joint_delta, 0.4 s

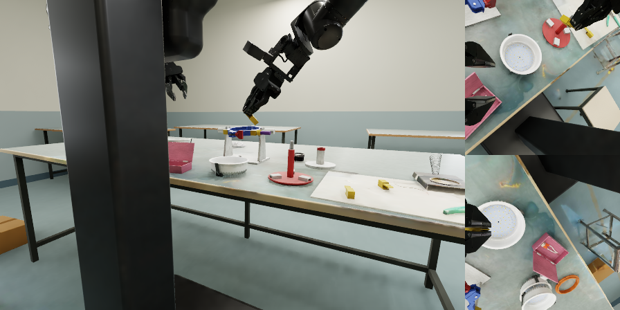R joints 54 -108 -11 -138 5 -11 22, 213 -137 222, -5 63 -78, 60 64 48, 4. L joints 155 92 129 -152 13 16 -54, 198 134 276, -14 -53 -83, -82 54 -20, 35. Camera -479 -451 212, 87 47 -18, 47 -88 0

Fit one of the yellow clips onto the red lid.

R599372362546469437420496 L470541528601531371434501
